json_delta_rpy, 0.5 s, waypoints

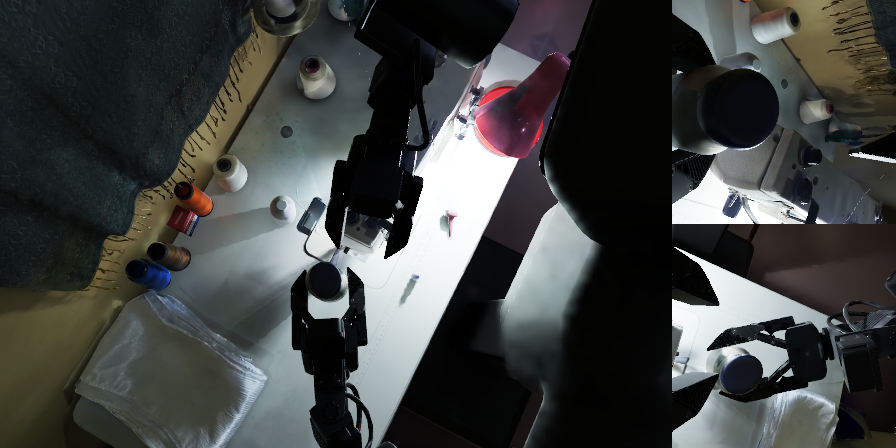R 191 43 304, -17 56 -81, 96 26 -2, 61. L 222 97 174, 42 -71 -57, -85 -52 2, 64. Camera 179 149 1000, 8 -16 -98, -88 -47 0

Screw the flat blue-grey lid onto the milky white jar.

{"right": {"position": {"x": -102.1, "y": -60.1, "z": -28.9}, "rotation": {"roll": -8.8, "pitch": 19.6, "yaw": -9.1}, "grip": 0.45}, "left": {"position": {"x": -99.5, "y": 4.1, "z": -74.3}, "rotation": {"roll": -0.4, "pitch": 0.5, "yaw": -0.5}, "grip": 0.23}}
